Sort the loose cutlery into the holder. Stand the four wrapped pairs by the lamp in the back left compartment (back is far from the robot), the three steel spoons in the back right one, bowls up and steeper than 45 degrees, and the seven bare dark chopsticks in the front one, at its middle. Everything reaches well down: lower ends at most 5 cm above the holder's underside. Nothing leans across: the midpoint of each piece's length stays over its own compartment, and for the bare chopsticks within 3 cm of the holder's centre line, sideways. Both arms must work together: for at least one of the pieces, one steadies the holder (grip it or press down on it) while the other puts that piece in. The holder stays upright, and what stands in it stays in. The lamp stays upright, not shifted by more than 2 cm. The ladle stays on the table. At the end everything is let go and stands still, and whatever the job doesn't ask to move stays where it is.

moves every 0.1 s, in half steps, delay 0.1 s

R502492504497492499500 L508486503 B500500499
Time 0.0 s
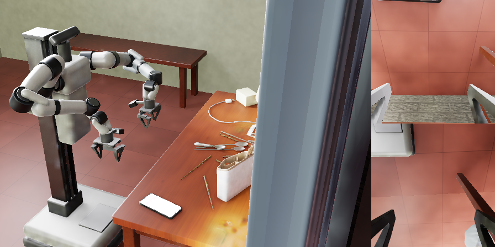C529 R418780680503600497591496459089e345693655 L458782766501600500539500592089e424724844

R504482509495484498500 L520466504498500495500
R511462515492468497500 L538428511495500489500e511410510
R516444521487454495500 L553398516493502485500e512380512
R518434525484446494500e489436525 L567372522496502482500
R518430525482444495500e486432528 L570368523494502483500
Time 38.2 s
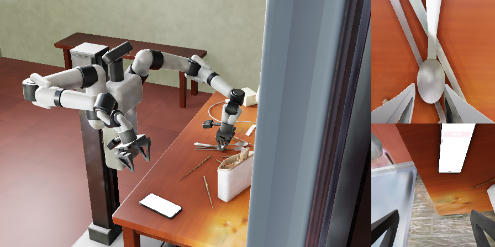C529 R463731595535590476557500582080e369671630 L544779701486599506537500593033e509703763

L503506497
L502506499
L502506499
L502508499
L499510498
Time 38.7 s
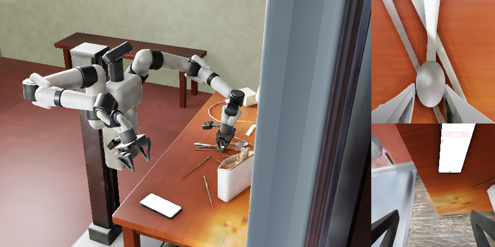C529 R463731595535590476557500582080e369671630 L544780701487599506538500592033e509703763

L499512498
L500500500
L500500500500500500500
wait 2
L496500502
L493500503
L491500504
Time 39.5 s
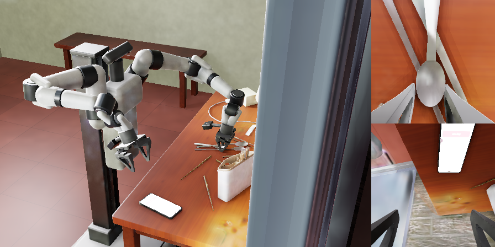C529 R463731595535590476556500583080e369671629 L544780701487599505538500592033e509703763

L490500507
L490500511
L494502507
L498502505
L500502504500498500466
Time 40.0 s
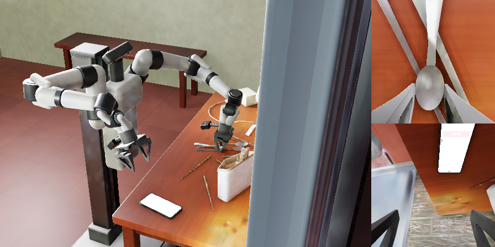C529 R463731595535590476557500582080e369671629 L542780701487599505539501592033e509703764

L500500504500498500466
L500502504502498499472
L499500503502500499472
L499502503500500500472
L500500504
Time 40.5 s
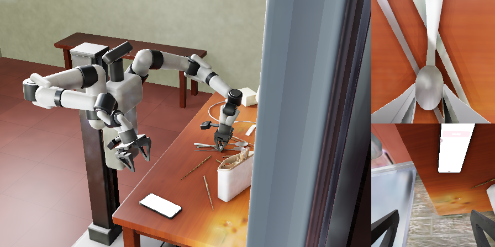C529 R463731595535590476557500583080e369671629 L542780701487599504538501592029e509702765

hold
hold
hold
hold
L497484497
L495466498
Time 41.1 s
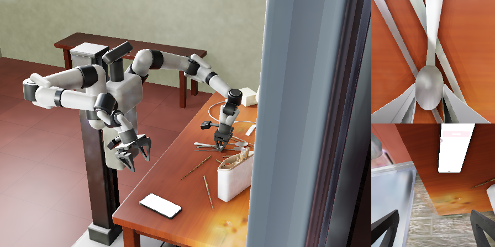C529 R463731595535590476557500583080e369671629 L542780701487599504538501593029e508702765

L500430476494504492490
L512398453488506479490
L517388420480510470490
L521390401473512464490
L517394392469514461490
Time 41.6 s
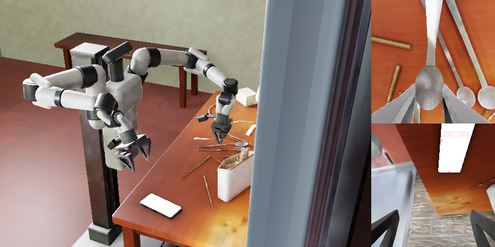C529 R463731595535590476557500583080e369671629 L542762690500600494544505590029e507695766

L510396390470516463490
L508394391468516462490
L502390387467518460490e513510481
L494392389466518458490e516518477
L490398389464518459490
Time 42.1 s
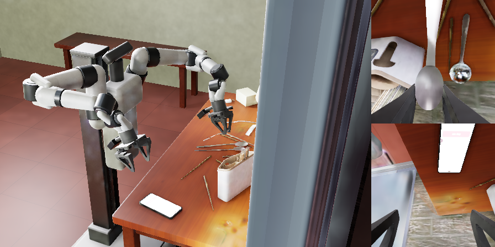C529 R463731595535590476557500583080e369671629 L546734663532588465559510580029e509693763

L484408395465520461490
L486400395464520459490
L485408393464518459490
L483424389466518463490
L491450388472516471490e519556421
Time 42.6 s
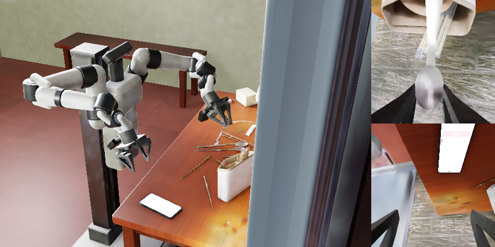C529 R463731595535590476557500583080e369671629 L543711637553556436574506567029e513699754

L499466384476514476490e515554410
L507494394481510482490
L508512405485510487490
L499550444491506495490
L496574482
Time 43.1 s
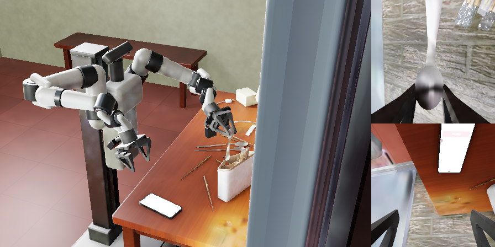C529 R463731595535590476557500582080e369671629 L545708612554533423581502558029e515710736

L489592500
L499592507
L500588509
L500588509
L501568506
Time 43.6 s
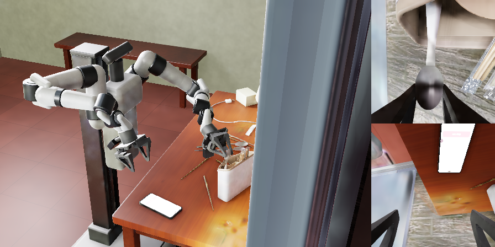C529 R463731595535590476557500582080e369671629 L543730611553532422582502557029e513722737

L502552505
L506522504
L505506502
L505498502
L505498502
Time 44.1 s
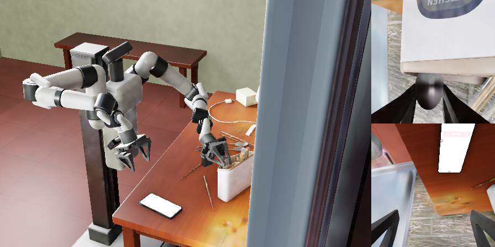C529 R463731595535590476557500582080e369671629 L542739611553533422582503557029e512726739

L504498500
L504498500
L504498500
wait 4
L500500500500500500514
L500500500500500500510
L500500500500500500508
hold
hold
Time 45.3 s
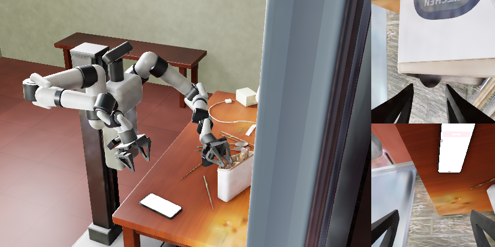C529 R463731595535590476557500582080e369671629 L542739611553533422582503557037e512726739

hold
L491492513500506500500
L479484527500512500500
L462478567504518505500
L455472599506520508500
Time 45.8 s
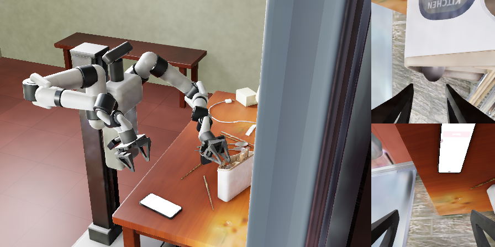C529 R463731595535590476557500582080e369671629 L539738615548533419585505552037e512724744

L485496617514496522500
L512534620525472537500
L522548617532462541500
L523544615531464539500
L522538613528464538494
